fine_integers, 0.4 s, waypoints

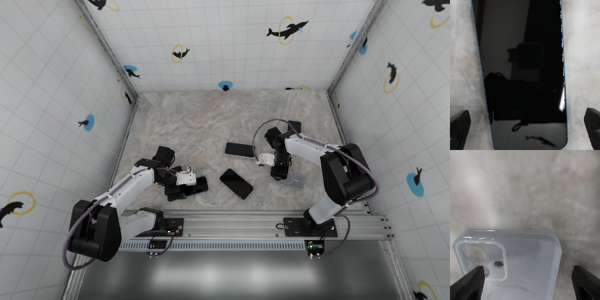R 233 -209 21, -7 -7 -100, 96 -26 -5, 69. L 162 219 30, 4 -30 -95, -98 -18 2, 92. Camera -120 2 852, 49 3 -87, 0 -100 -4
23331,-20882,2067,24803,18949,-1510,6885,16236,21887,3039,22415,-18595,3314,9211

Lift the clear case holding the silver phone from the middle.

23733,-20636,2756,25212,19597,547,6998,18227,19550,7438,21512,-19290,2300,9300
